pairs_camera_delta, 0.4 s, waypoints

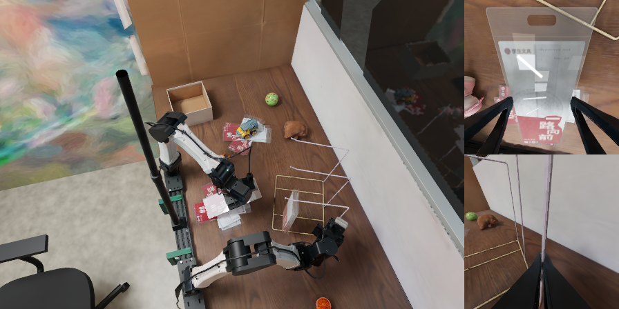R 385 242 1133, 60 -58 55, 79 53 -31, 3. L 15 166 1249, 24 36 90, 32 85 -42, 83. Camera 1240, 0 -52 -85

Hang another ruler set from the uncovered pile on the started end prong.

R: position x=+0 y=+0 z=+0 grip=-3 | L: position x=+38 y=-6 z=-75 rotation rx=+1.8 ry=+23.5 rz=-3.8 grip=-11
